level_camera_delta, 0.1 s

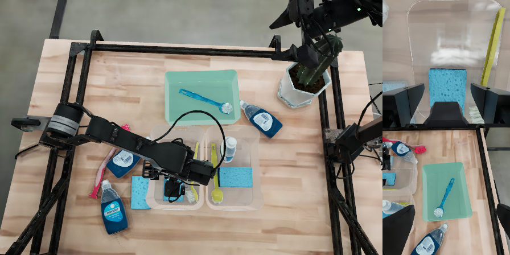R 199 576 391, -68 73 3, 5 0 100, 79. L -55 901 131, -6 100 -1, 100 6 -4, 71. Camera 939, 0 95 30, 100 0 0

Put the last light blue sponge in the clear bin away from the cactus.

R494500494500497500501 L500489500500500500501
